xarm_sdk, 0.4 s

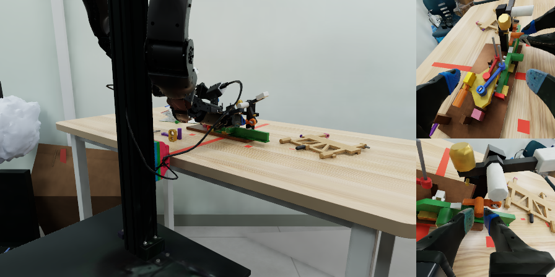R 319 -85 61, 93 -23 -30, -11 -93 35, 12. L 351 51 95, 35 -88 -31, -93 -28 -24, 94. Camera -400 -547 230, 75 61 -25, 63 -77 0
right.set_servo_cartesian([319.4, -84.8, 61.2, 130.2, -62.8, 39.4])
right.set_gripper_position(110)
left.set_servo_cartesian([350.8, 51.0, 95.1, -142.7, -66.9, -108.0])
left.set_gripper_position(843)

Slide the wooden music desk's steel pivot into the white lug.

right.set_servo_cartesian([318.6, -85.3, 59.9, 130.3, -62.6, 39.0])
right.set_gripper_position(245)
left.set_servo_cartesian([350.8, 51.1, 95.1, -142.7, -66.9, -107.9])
left.set_gripper_position(844)
